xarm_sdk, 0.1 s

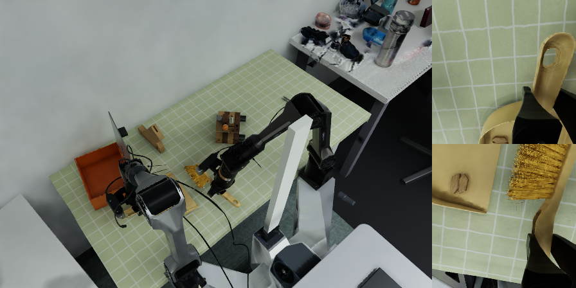R 157 28 63, 21 5 -98, 16 -99 -2, 22. L 273 291 62, 1 10 -100, 100 -6 0, 28. Camera -321 443 1147, 47 -39 -79, -64 -77 0
right.set_servo_cartesian([157.3, 28.2, 63.4, -179.0, -12.4, 9.1])
right.set_gripper_position(183)
left.set_servo_cartesian([273.4, 290.6, 61.9, 179.7, -5.7, 86.7])
left.set_gripper_position(235)

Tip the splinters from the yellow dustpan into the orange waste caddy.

right.set_servo_cartesian([170.2, 46.3, 101.0, -175.9, -16.9, 8.4])
right.set_gripper_position(91)
left.set_servo_cartesian([273.4, 290.6, 62.0, 179.7, -5.6, 86.8])
left.set_gripper_position(141)
